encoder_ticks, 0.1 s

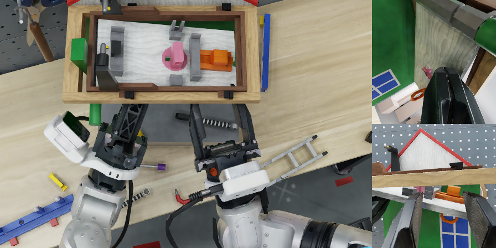R joints -33 -9 56 26 -10 -40 -72, 287 -18 230, 89 0 45, 2 -100 -4, 42. L joints -27 1 17 20 -60 34 -57, 323 61 225, 68 -55 49, -54 8 84, 0. Camera 116 59 791, 26 -6 -96, -24 -97 0
1677,1950,2685,2345,1930,1594,1225,42,1744,2064,2240,2278,1363,2436,1400,0

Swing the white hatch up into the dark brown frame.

1696,1951,2693,2330,1914,1605,1214,42,1739,2065,2238,2289,1366,2429,1382,0
